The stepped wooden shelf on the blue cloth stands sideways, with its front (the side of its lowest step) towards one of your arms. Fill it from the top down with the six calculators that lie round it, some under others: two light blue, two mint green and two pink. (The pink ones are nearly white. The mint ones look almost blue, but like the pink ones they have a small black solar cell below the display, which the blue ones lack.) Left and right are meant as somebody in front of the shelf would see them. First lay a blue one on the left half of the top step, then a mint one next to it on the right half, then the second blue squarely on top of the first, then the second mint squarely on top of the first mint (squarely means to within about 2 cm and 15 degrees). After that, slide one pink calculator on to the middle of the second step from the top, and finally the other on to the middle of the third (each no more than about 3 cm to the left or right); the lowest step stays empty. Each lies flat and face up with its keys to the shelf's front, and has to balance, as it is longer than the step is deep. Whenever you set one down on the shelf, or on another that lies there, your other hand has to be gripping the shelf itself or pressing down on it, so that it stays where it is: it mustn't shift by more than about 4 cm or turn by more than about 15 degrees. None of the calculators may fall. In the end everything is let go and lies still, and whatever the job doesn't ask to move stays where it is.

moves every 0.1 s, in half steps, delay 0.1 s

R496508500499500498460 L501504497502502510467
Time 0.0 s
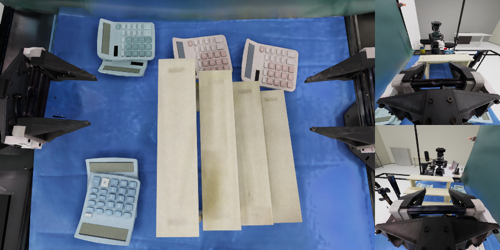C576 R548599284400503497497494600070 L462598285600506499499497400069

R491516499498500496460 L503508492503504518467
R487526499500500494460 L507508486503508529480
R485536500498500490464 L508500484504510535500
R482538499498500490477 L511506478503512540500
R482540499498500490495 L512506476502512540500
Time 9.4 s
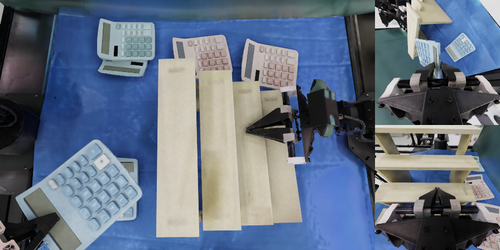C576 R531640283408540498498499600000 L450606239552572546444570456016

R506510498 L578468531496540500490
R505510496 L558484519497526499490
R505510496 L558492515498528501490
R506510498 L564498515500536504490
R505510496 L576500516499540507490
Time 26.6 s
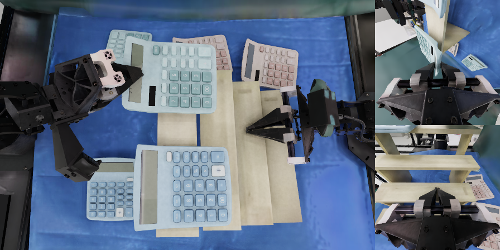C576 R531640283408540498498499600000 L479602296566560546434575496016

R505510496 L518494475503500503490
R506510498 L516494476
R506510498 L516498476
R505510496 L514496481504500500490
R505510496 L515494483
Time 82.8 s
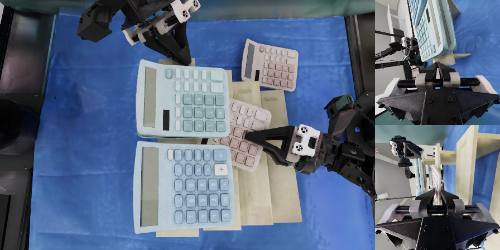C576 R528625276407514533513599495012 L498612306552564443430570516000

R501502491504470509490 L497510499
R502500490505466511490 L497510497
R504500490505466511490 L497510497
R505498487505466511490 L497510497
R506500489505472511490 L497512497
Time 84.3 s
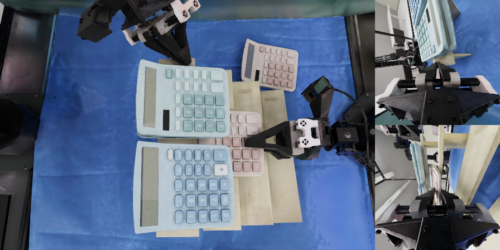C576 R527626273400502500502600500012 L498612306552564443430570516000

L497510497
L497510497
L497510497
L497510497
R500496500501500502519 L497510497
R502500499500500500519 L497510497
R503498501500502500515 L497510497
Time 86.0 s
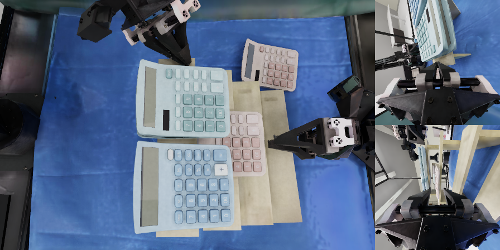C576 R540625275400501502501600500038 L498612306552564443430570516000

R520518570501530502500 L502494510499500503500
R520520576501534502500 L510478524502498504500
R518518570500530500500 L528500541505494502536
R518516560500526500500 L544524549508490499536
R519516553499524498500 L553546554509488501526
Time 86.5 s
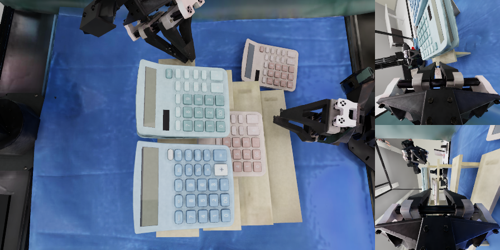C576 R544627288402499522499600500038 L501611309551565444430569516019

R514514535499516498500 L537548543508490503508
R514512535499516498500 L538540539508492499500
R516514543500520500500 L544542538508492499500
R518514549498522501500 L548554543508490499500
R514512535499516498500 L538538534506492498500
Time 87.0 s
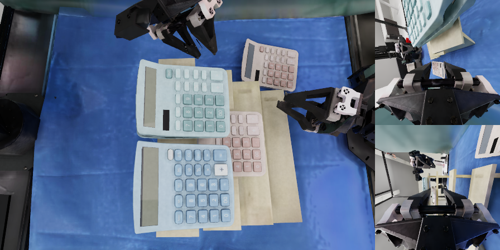C576 R547629296406499535499600500038 L509623317553569451427566515036

R516512534499516498500 L536538535506492498500
R518512538499518498500 L541542542508492499500
R521514545500522500500 L547554546510490498500
R514512535502516499500 L536536535507492497500
R516512534502516499500 L534536536509492496500
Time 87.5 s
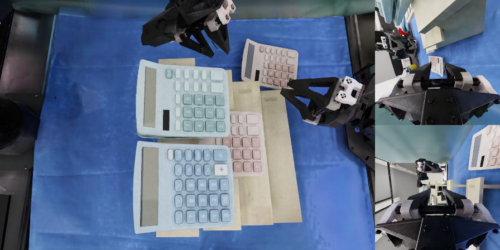C576 R550631304411498546498600500038 L516635324555572458425565514036

R520512539499520498500 L540544540510490498500
R525514544499522498500 L547552546512488497500
R518510534499516498500 L534536536507492497500
R520510533501516497500 L533536534509492496500
R521510535500518500500 L537538537511490495500
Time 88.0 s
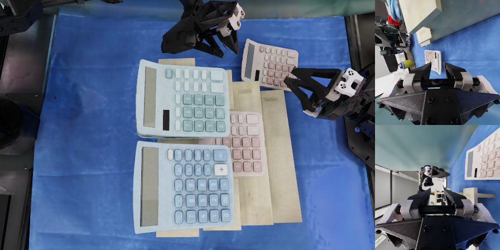C576 R553632311418498557498600500038 L523646329557574465424564513036

R521512535500518500500 L538540534511490495500
R519510531500516500500 L533534532509492496500
R515508522501512497500 L523518525507496497500
R514506518501510497500 L521512524506496498500
R511506517501510497500 L520508522505496496500
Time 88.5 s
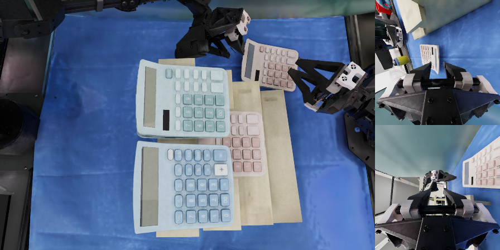C576 R556633316424498565497600500038 L528656334558576472424563513036

R511508517499508498500 L519510520505496496500
R510506513500508500500 L517504519505496496500
R509504511500506500500 L516502517505496496500
R508504510500506500500 L516500517505496496500
R507504512 L516500517505496496500
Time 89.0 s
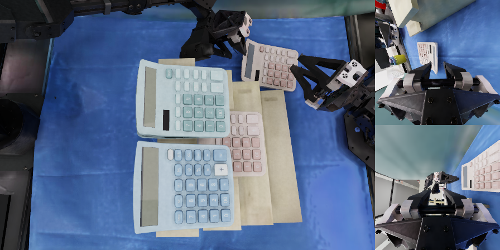C576 R558634318426498568498600501038 L529660336559577474423563512036

R507504512500506500500 L514502518505496496500
R506506510499506498500 L511496517
R506506504 L510490513
R503504503 L510488513
R501504502 L509486511
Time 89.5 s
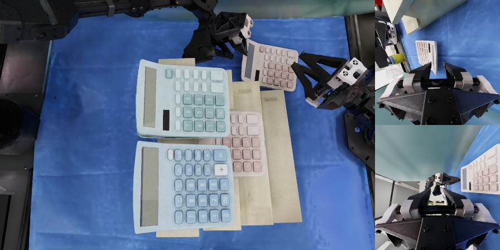C576 R559634320428498570498600501038 L531662337559577476423563512036

L508488510
L507488512
L505490511
L502494506
L502494504
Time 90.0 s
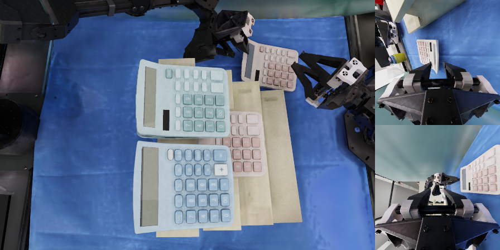C576 R559634320429498570498600501038 L532661337560576477424564513036

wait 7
L510510498
L519518494
L522526491
L522526485
L521522483
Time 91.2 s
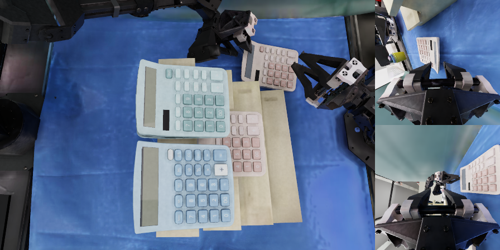C576 R559634320429498570498600501038 L534663339561576478425564513036

L518520480
L515518485
L514520486
L514518486
L511516485
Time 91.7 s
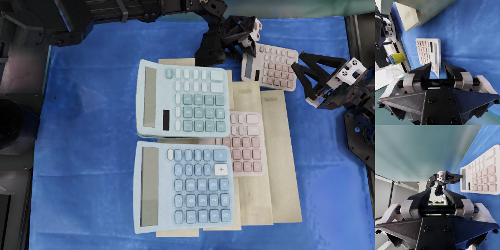C576 R559634320429498570498600500038 L537666337561576478425565512036

L507510486
L504506488
L502506488
L502506488
L502506490
L501504493
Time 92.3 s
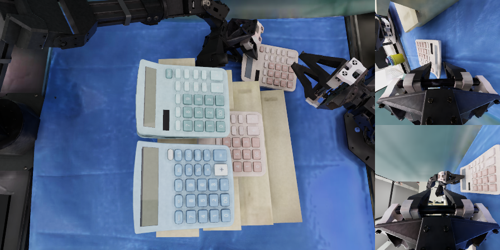C576 R559634320429498570498600500038 L538667336561576478425564512036

hold
hold
hold
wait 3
L501500502500500500464
L500500500500500500464
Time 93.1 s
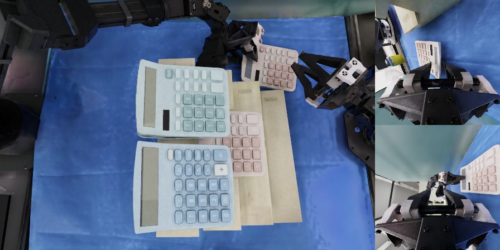C576 R559634320429498570498600500038 L539667335561576477424564512029

L498498501500500500478
L500498500499500498485
L500498500500500500485
L500498500500500500485
L500476500
L499452503
L485424521502512499490
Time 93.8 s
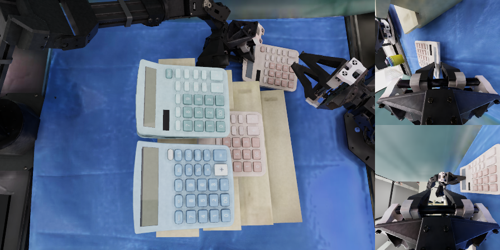C576 R559634320429498570498600500038 L538667335560576477424564512016

L474400541506526498490
L459380552508532499490
L443376551509532501490
L452374526507530497490
L467368505503530492490
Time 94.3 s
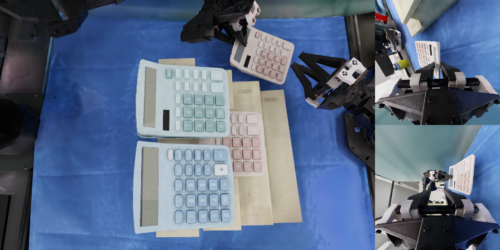C576 R559634320429498570498600500038 L530653341551579466425560528016

L489378489497524488490
L502390484495516487490
L506422493495508489490
L503446501499502492490
L501466502
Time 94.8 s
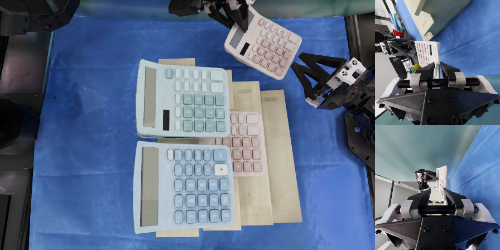C576 R559634320429498570498600500038 L528636339548576457432564536016

L500472504
L500474504
L498472505
L498476505
L500480504
L501490502
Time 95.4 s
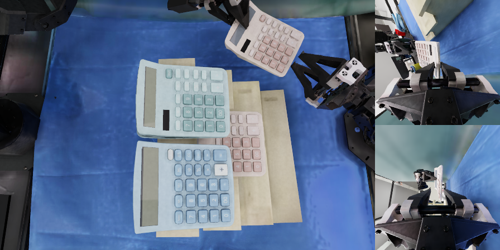C576 R559634320429498570498600500038 L528634339550575457433565536016

L500494500
L500494500
hold
hold
hold
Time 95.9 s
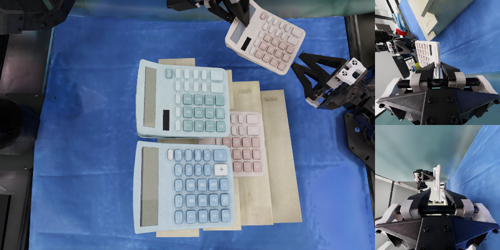C576 R559634320429498570498600500038 L528632340551575458433565536016

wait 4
R489500515
R478500526
R478500535499502503500
R478502531
R481500521
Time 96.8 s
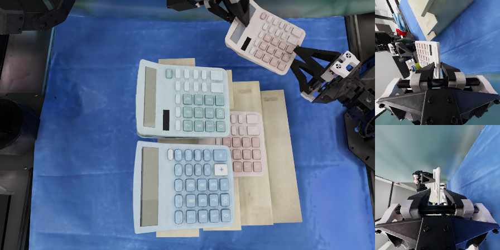C576 R556635324429498570498600500038 L528632340551575458433565536016

R483500518
R484498513
R485500515
R486500514
R486498514
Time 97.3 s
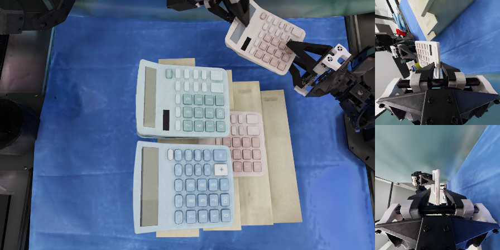C576 R553635327429498570497600500038 L528632340551575458433565536016

R491498510499500503500
R493498505
R497498503
R496496502
R497494503
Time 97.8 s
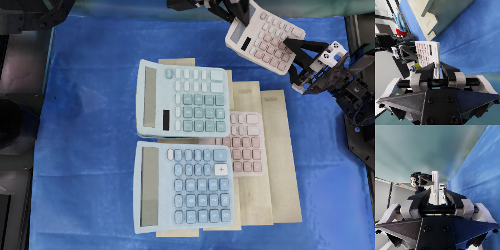C576 R552635329428498570497600500038 L528632340551575458433565536016

R498494501
R498496501
R498496501
hold
hold
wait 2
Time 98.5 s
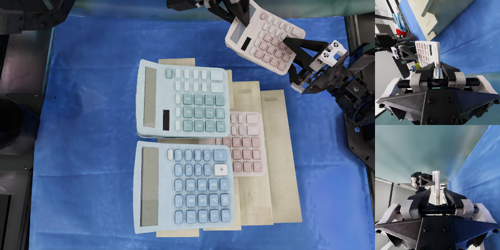C576 R551635329429498570496600500038 L528632340551575458433565536016

hold
R503502501500500500462
R500500500500500500462
R500500500500500500477
R500502500500500500489 L500504500
R502502499500500500489
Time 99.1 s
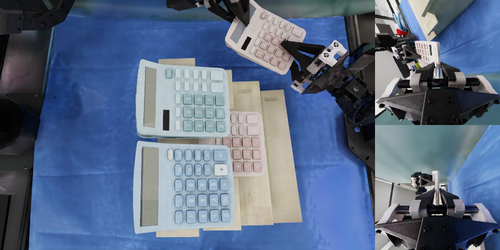C576 R551635329428497570496600500012 L528632340551575457434566536016

R502500499502500499489
L500502500500500500515
L499500503500500500515
L500500500500500500512
hold
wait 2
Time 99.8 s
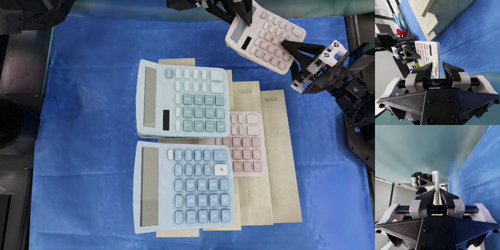C576 R551634329429497570496600500012 L528632340551575457434566536029

L492490508
L484480513
L474460521
L465444530
R512500487499500498490 L461440510498496501471
R523496471500500496490 L463448483494496502471
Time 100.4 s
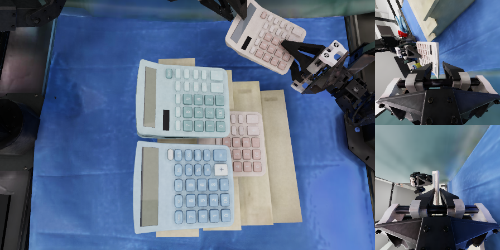C576 R552635329429497570496600500012 L524627341550575456433565536023

R528492454500498496490 L462462455493498503484
R531492444500494494490 L464472444489498505500
R528496443500494494490 L464474439489498505500
R523498445500494494490 L463474442486498503500
R518502443497492493490 L460474445486498503500
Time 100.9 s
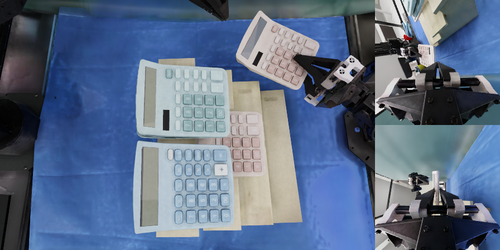C576 R557633319427499568500600501012 L516618333549574453432566532000

R514504440497490493490 L458476446486498503500
R509508432497484493490 L458478446486496503500
R503510423499480492490 L460480445486496503500
R503510449499486492490 L474492463490498502500
R497510445498482496490 L475494461490498502500
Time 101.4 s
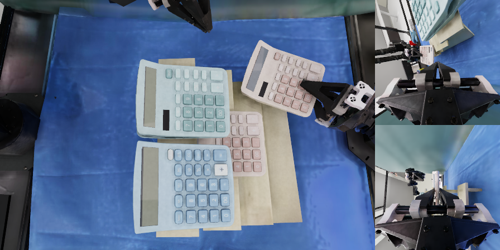C576 R559634304420504560506600501012 L508611322550570449431568526000

R491510437499476498490 L470496454486496503500
R485508415499466503490 L463490446486496503500
R485510415499464503490 L460490441484498504500
R490506444499476503490 L475498461488498503500
R492506449498482505490 L485514469491498504500
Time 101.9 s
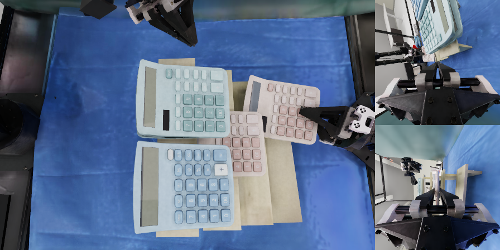C576 R558636290410504543506600503012 L501606312551566445431569520000

R492506449497484508490 L487526475491498504500
R491506447497482508490 L488530477491498504500
R492506456496484506490 L491528478493498503500
R495504472497490503490 L494522485495500504500
R496502474497492503490 L498526490
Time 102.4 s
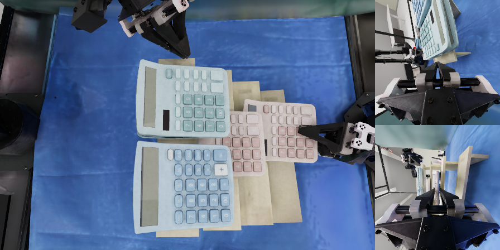C576 R557637281405501532502600502012 L498608308551565444431570517000

R497502477497494503490 L500528494
R498504475495494504490 L500528494
R499504477495494504490 L502528495
R497502477495494504490 L501530493
R498502479497494503490 L501530493
